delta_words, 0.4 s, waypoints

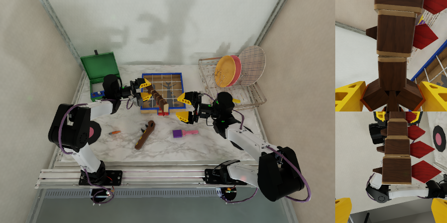R 62 585 366, -99 3 15, -2 96 -28, 81. L -80 634 501, 97 5 23, 4 94 -35, 53. Camera 854, 2 86 51, 100 -2 0

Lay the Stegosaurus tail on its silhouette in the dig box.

R down 6 away 3 tipnear 2 cw 1 tipright 1 close 1 L right 4 up 3 near 8 cw 1 close 41
